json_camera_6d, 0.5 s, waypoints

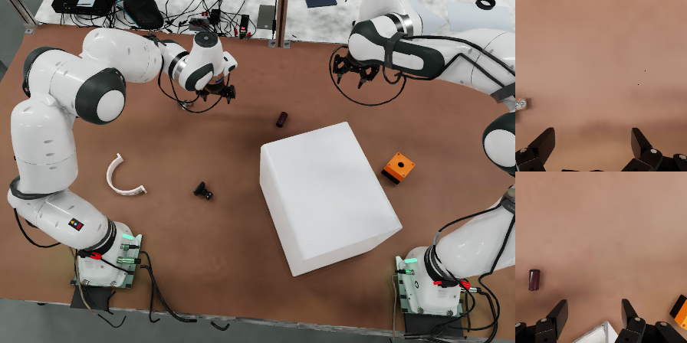R 305 -296 1108, -1 42 91, 96 25 -10, 65. L -158 -279 1306, -1 31 95, 99 11 -2, 87. Camera 1134, 1 -43 -90
{"right": {"position": [0.305, -0.296, 1.108], "rotation": [0.271, -0.873, 0.406, 0.963, 0.250, -0.105], "gripper": 0.065}, "left": {"position": [-0.158, -0.279, 1.306], "rotation": [0.112, -0.945, 0.308, 0.994, 0.110, -0.024], "gripper": 0.087}}

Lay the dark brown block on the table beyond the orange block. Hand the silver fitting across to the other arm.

{"right": {"position": [0.244, -0.285, 1.161], "rotation": [0.309, -0.867, 0.392, 0.951, 0.281, -0.129], "gripper": 0.065}, "left": {"position": [-0.225, -0.292, 1.307], "rotation": [-0.001, -0.952, 0.306, 1.000, 0.001, 0.007], "gripper": 0.088}}
